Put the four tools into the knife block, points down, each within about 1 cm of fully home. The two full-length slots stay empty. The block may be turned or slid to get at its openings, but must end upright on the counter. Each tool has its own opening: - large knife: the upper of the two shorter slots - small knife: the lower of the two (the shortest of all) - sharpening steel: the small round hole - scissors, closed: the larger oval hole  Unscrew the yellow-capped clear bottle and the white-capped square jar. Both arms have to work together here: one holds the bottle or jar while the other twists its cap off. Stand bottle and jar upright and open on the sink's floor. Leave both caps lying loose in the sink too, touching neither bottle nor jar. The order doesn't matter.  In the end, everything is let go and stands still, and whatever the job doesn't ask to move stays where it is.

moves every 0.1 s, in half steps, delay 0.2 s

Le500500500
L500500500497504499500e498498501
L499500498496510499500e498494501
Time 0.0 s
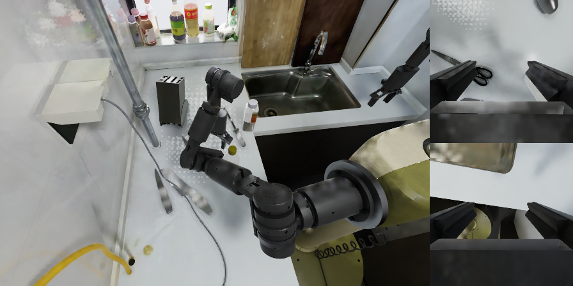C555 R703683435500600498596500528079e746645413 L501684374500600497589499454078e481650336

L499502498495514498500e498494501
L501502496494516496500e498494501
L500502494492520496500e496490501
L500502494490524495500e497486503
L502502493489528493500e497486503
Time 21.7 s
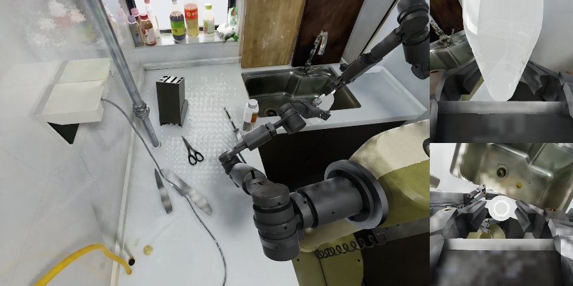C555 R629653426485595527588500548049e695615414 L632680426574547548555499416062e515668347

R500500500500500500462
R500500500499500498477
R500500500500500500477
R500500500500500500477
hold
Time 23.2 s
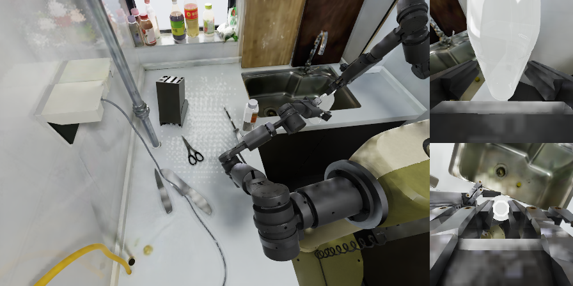C555 R630654426486595526588500547023e695614414 L632680426575546548554500416075e514669346

L478494486
L457490473
L438488462e472534461
L428484455e473542452
L420478487497500503500
L411478524496500508500
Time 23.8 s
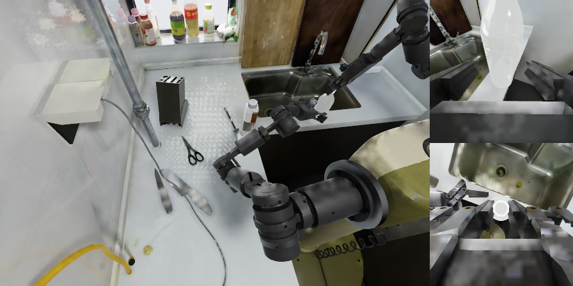C555 R630654426486595526588500547023e695614414 L622676420575545548554500416075e508671342

R496490531 L409470544496498508500e460456512
R494478563503500501490 L407466555496496508500e469452515
R492480587505500502490 L409466550496498506500
R490486601503498503490 L409466548498500507500
R488510599503498503490 L406468545
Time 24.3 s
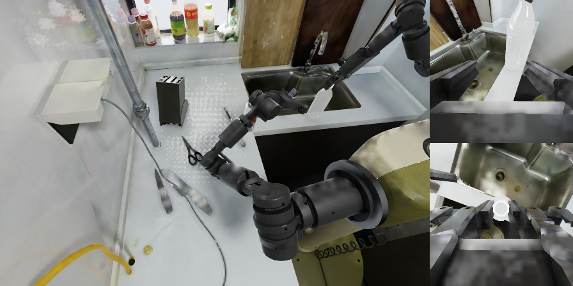C555 R628651435485595527588500548023e696612414 L598669428572551548555501416075e497662342

R486532594503496501490 L404466539497498503500
R485564575499492498490 L400464534
R485586554497492499490 L397470533499500503500
R485600537495492498490 L396472525
R485602530495490498490 L395474519498502501500
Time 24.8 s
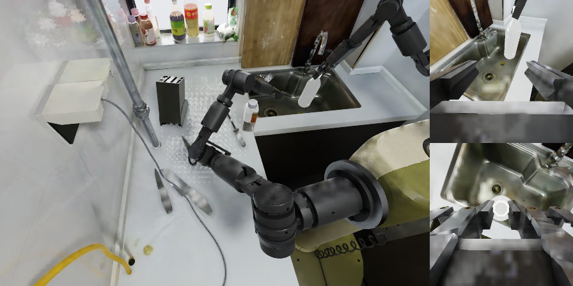C555 R625660459483594528585500553023e697613414 L572660439569555547555503416075e488648343

R485604524497490499490 L393484509500506500500
R486604520500492500490 L394486498501506497500
R489594512498494501490 L396502481501510496500
R492584509497494499490 L399516465501514496500e485488488
R495564504 L421530442500518494500
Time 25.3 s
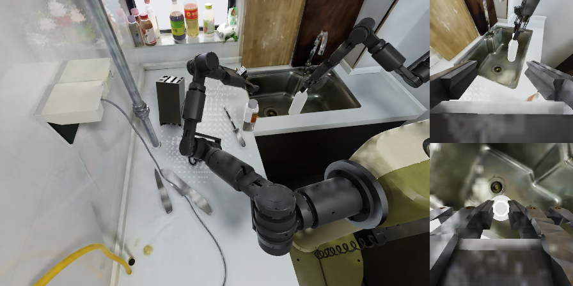C555 R621687466482595524580501560023e696626414 L543656442572555543550504413075e481639341

R500550500 L439544428499524492500
R500542500 L463558417499528492500
R500540500 L483564413497528491500
R500522500 L494558420499524490500
R502506499 L499554429497522491500
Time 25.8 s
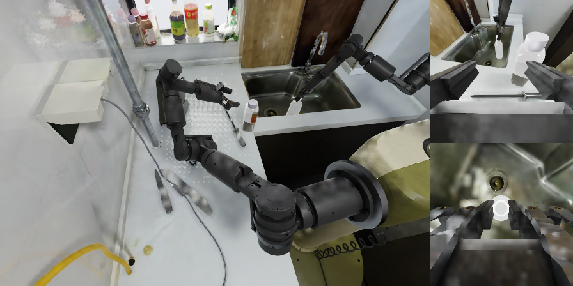C555 R620702467481596523578501562023e695634413 L526667423583550526529502404075e478638337

L500532462498512494500
L499508492
hold
hold
hold
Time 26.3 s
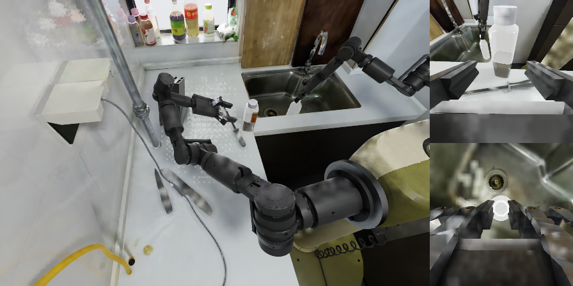C555 R620704467481596523578500562023e696635413 L525675412588545515517500401075e478641336

R499500498500500500526 L520514502499506503500
R500500500500500500526 L538524506501512502500
R500500500500500500524 L551526506500514500500
R499502498500500500508 L555524506498514501500
R501480497 L553518505500510500500
R503460497 L548512505
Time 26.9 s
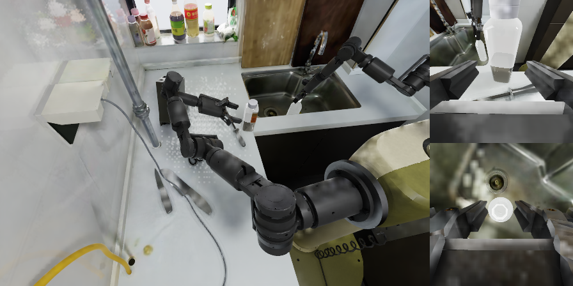C555 R620704467481595523578500562047e696635413 L534679413589545508509500400075e483641341

R504444494 L543510502
R506436492 L540508501e510530499
R504444494 L523506500e510514503
R503452497 L506504498e506498506
R501474497 Le504494507
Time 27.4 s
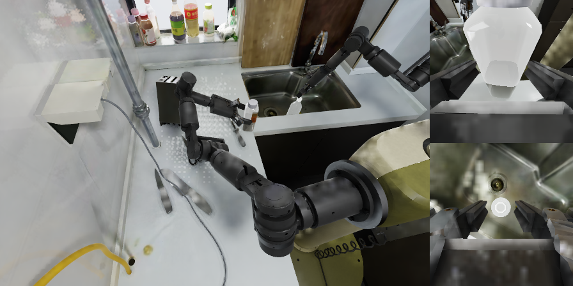C555 R620692466481595523578500562047e696629414 L546682414589545505505500400075e487646343

R500494500 Le504492507
Le505492509
Le507492508
Le505492509
Le504492507
Le505492509
L500500500500502500460e504490507
L500500500500502500460e504490507
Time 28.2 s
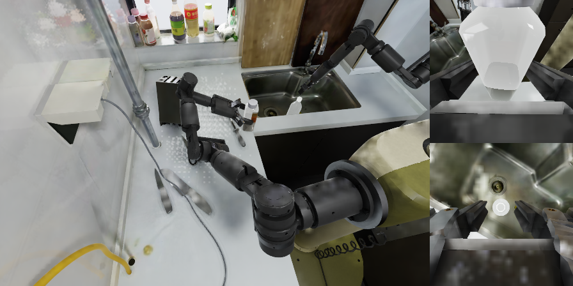C555 R621686466481595524578500562047e696626414 L546682414589545505505500400075e487647343

L501498502500500500460
L500502500500500500460
L500500500500500500460
L498500501500500500460
L498480501
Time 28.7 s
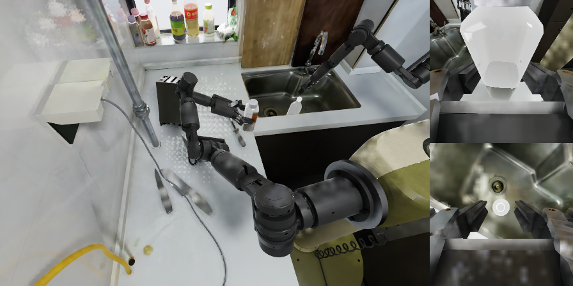C555 R621686465481595524578500562047e696626414 L546682414589545505505500400059e487646343

L500456500
L500452500
L500454500
L500474500
L501494502
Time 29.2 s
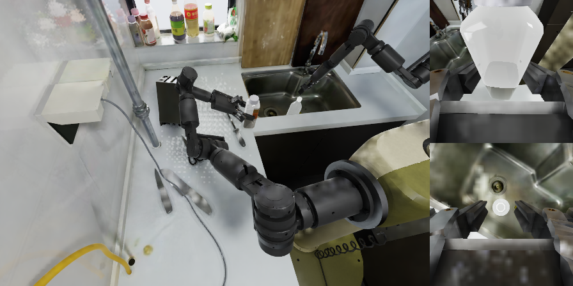C555 R621686465481595524578500562047e696626414 L546675414589546504505500400059e487644343

hold
hold
hold
hold
R504484492496518501514 L522500507500498500490
R507466485491534505514 L544500512
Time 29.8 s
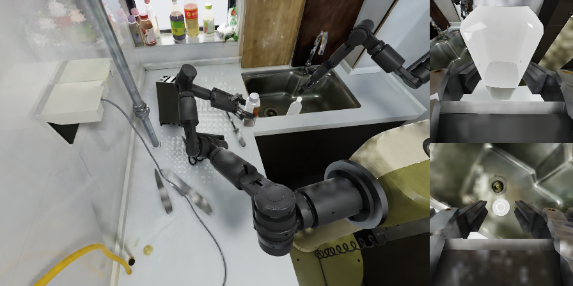C555 R621686465481595524578500562047e696626414 L546673414589546505505500400059e486643343

R508454480489542506511 L556504515500496500490
R509450478489548506500 L558504516500492500490
R509446476489550506500 L563506517500492500490
R511446477489550506500 L568504519498492501490
R511448475489550506500 L569502516498492501490
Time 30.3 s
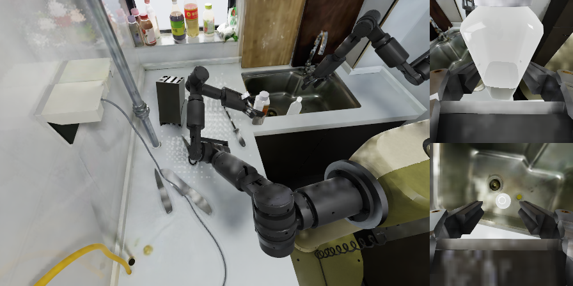C555 R623677461485597521596509528060e694621414 L558673418588546509510500400059e489649343

R510448473489550506500 L568502515500492500490
R509448471491550505500 L570504514500490500490
R509450471491550505500 L570504514502488499490
R509452471491550505500 L570504512502488499490
R509454471491550505500 L570504512500490500490
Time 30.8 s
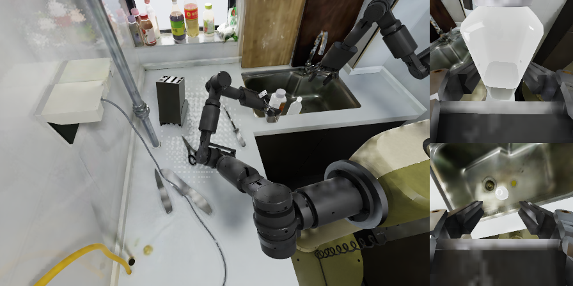C555 R626663454490598517596514477060e690612412 L577674422587547516519499402059e494657343

R509456470491550505500 L572504511500488500490
R508458468491550505500 L571502510501486502490
R507462464491550503500 L570504508501488502490
R507466464492550503500 L570502508502488499490
R504472463492550503500 L572504505502486499490
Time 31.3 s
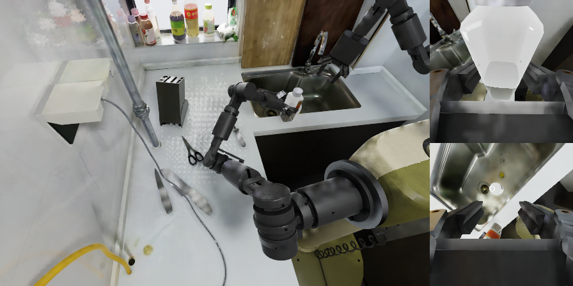C555 R629651445493599513572514432060e686605409 L596675425584547527531499405059e501664343

R503476461490552501500 L572506505500486500490
R501482460490552501500 L571506503503486501490
R498488458492550501500 L570504501503484501490
R498492456491550499500 L566506501502484499490
R495496455490550497500 L563506499502486499490
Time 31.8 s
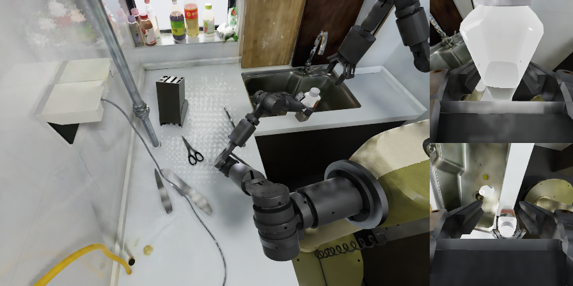C555 R630644434496600506529507405060e682601406 L616676426580547538544499410059e511670344

R495498461490544497500 L555508500503488501490
R497500467491538499500 L551506500502488499490
R498500482496518499500 L529504498502494499490
R499500496 L508500499
hold
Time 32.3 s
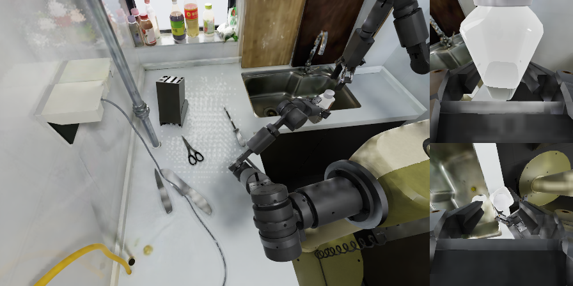C555 R629643425500600499488499401060e678601403 L631677425575546547554499416059e525676343

hold
hold
R504518499
R506538500
R504546501
R504548501
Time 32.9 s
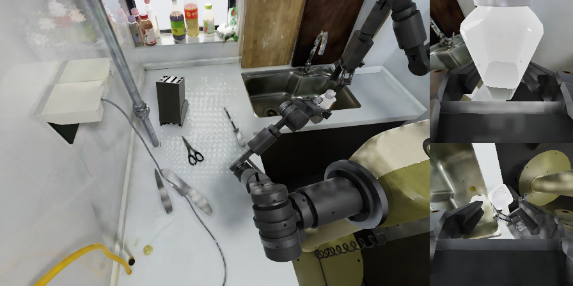C555 R629646424500600499489499401060e678604404 L632677425575546548554500416059e525677343

R504544499
R502538499
R502520499
R500506500
hold
